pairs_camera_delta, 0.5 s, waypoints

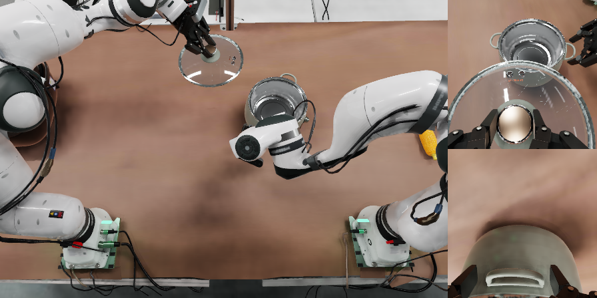R 156 -64 1034, 27 -16 95, -90 -38 19, 90. L -48 -346 927, 57 42 70, -24 91 -35, 46. Camera 1060, -2 -36 -93

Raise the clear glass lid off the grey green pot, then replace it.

R: position x=-7 y=-8 z=-56 rotation rx=-1.9 ry=-0.5 rz=+2.5 | L: position x=+2 y=+0 z=+0 rotation rx=+0.0 ry=+0.1 rz=+0.1 grip=-40
